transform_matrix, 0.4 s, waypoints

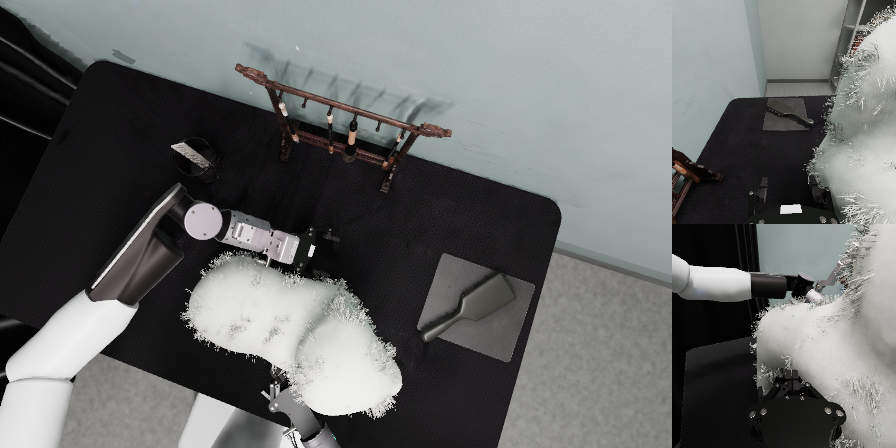R 313 -7 174, 62 78 9, 78 -62 0, 0. L 556 -21 170, 5 -85 -52, -100 -5 -2, 64. Camera 570 -37 972, 6 2 -100, 35 -94 0
right matrix: -0.056 0.783 0.620 0.313 -0.065 -0.622 0.780 -0.007 0.996 0.004 0.086 0.174; gripper: 0.000
left matrix: 0.008 -0.999 0.051 0.556 -0.524 -0.047 -0.850 -0.021 0.851 -0.020 -0.524 0.170; gripper: 0.064

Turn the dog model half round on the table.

right matrix: -0.044 0.776 0.630 0.295 -0.052 -0.631 0.774 -0.011 0.998 0.002 0.068 0.169
left matrix: 0.017 -0.999 0.031 0.570 -0.530 -0.036 -0.847 -0.022 0.848 -0.002 -0.530 0.159; gripper: 0.068
